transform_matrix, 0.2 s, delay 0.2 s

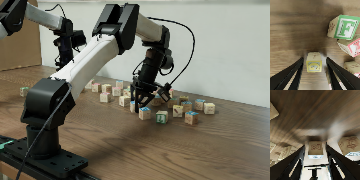R 444 -153 17, -28 22 -94, -65 -76 2, 52. L 531 267 20, 12 -2 -99, -11 -99 1, 57. Camera -368 -766 341, 77 59 -25, 61 -79 1
right matrix: 0.703 -0.654 -0.278 0.444 -0.617 -0.756 0.218 -0.153 -0.353 0.018 -0.935 0.017; gripper: 0.052
left matrix: 0.986 -0.110 0.123 0.531 -0.108 -0.994 -0.022 0.267 0.124 0.009 -0.992 0.020; gripper: 0.057

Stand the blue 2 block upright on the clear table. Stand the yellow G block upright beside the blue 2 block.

right matrix: 0.703 -0.655 -0.275 0.442 -0.618 -0.755 0.218 -0.153 -0.351 0.017 -0.936 0.018
left matrix: 0.986 -0.107 0.125 0.531 -0.106 -0.994 -0.014 0.268 0.126 0.001 -0.992 0.021; gripper: 0.056
